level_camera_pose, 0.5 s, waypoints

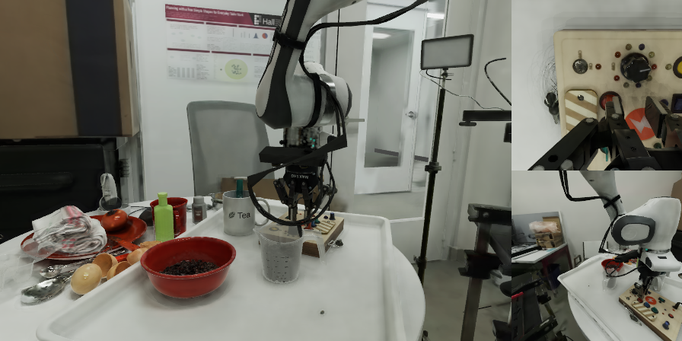R 106 248 717, 0 100 -1, -88 0 47, 25. Camera 307, 0 18 98, 100 -1 0
R526562429500600499412500547025

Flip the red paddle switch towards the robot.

R527558429501600500412501547000
